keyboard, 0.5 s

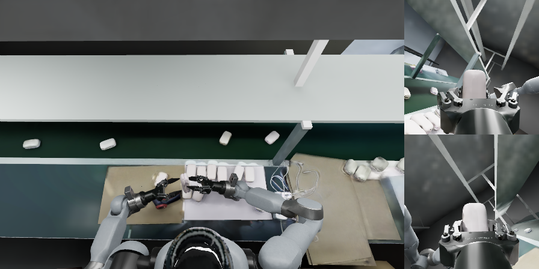R -86 1043 303, -90 -43 3, -21 50 84, 57. L -125 1039 291, 94 -16 32, 20 -49 -85, 81. Camera 1306, -1 88 47, 100 2 0

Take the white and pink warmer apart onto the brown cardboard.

R> r1 x41 L> d11 w3 x1
